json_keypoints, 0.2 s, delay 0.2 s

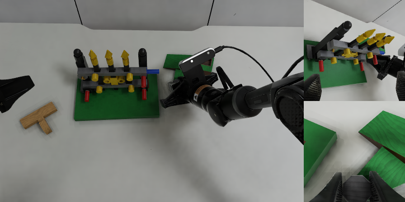R 422 -80 27, 65 39 -65, 51 -86 0, 24. L 275 237 250, 71 -55 -44, -16 -73 66, 69. Camera 11 -14 700, 47 0 -89, 1 -100 0
{"right": {"points": [343.2, -127.1, 104.3, 410.5, -60.9, 27.0, 433.0, -98.6, 26.8]}, "left": {"points": [188.8, 302.8, 302.1, 267.4, 204.4, 279.3, 281.7, 270.0, 220.3]}}

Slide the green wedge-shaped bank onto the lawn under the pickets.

{"right": {"points": [304.3, -127.6, 144.3, 374.1, -65.7, 67.2, 390.0, -93.0, 66.2]}, "left": {"points": [188.7, 302.6, 302.1, 267.3, 203.9, 279.6, 281.6, 269.9, 220.1]}}
